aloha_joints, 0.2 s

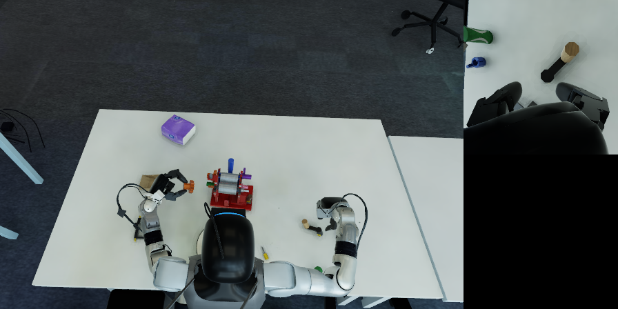R joints -5 -73 -14 11 -21 -15 49, 226 -349 81, -36 9 -93, 92 23 -33, 43, tips -16 57 131, -17 109 128, -50 43 60. L joints -23 19 25 8 11 -6 -38, 331 158 126, 11 -94 -33, 93 -2 38, 21, tips 6 68 123, 8 96 130, 45 40 55. Camera -152 3 1053, 56 -1 -83, 2 -100 3
[-0.395, 0.331, 0.433, 0.136, 0.186, -0.109, -0.656, 0.22, 0.006, 0.068, 0.123, 0.008, 0.096, 0.130, 0.045, 0.040, 0.055, -0.085, -1.275, -0.242, 0.199, -0.371, -0.261, 0.855, 0.46, -0.016, 0.057, 0.131, -0.017, 0.109, 0.128, -0.050, 0.043, 0.060]

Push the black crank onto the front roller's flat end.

[-0.467, 0.282, 0.443, 0.351, 0.061, -0.343, -0.697, 0.00, 0.006, 0.068, 0.123, 0.008, 0.096, 0.130, 0.045, 0.040, 0.055, -0.085, -1.275, -0.242, 0.199, -0.371, -0.261, 0.855, 0.51, -0.016, 0.057, 0.131, -0.017, 0.109, 0.128, -0.050, 0.043, 0.060]
